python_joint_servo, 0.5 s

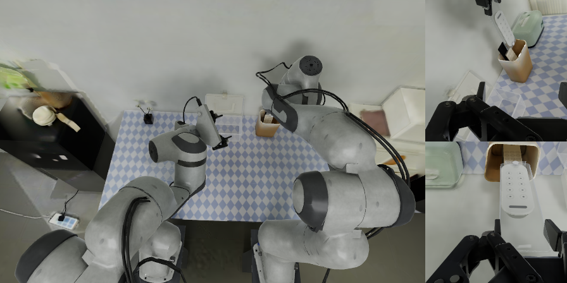R joints -5 -6 5 -130 0 149 -2, 604 -246 324, 42 0 -91, -2 100 -1, 56. L joints -13 -36 -19 -159 -114 157 -40, 413 -9 345, 60 -66 -46, -80 -44 -41, 87. Camera -93 23 1136, 48 2 -88, 5 -100 1
right.servo_j([-0.087, -0.113, 0.089, -2.269, -0.004, 2.600, -0.032])
right.gripper.move(0.056)
left.servo_j([-0.230, -0.622, -0.336, -2.779, -1.987, 2.745, -0.690])
left.gripper.move(0.087)

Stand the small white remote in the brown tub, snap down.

right.servo_j([-0.091, -0.117, 0.088, -2.272, 0.008, 2.599, -0.040])
right.gripper.move(0.016)
left.servo_j([-0.231, -0.622, -0.336, -2.775, -1.991, 2.747, -0.690])
left.gripper.move(0.088)
